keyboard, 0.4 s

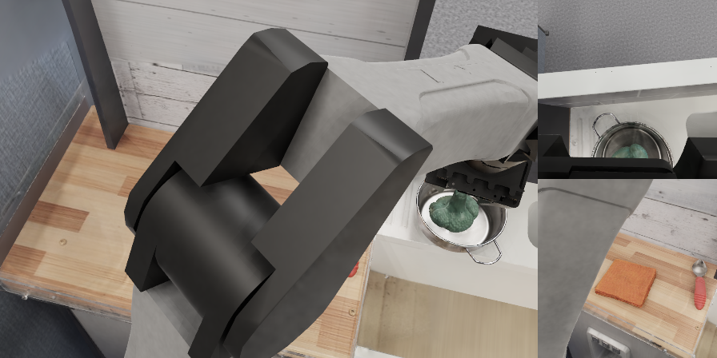R 213 546 359, 17 85 49, 94 1 -35, 40. Camera 603, 0 82 57, 100 0 0

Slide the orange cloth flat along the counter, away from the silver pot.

> r6 x1
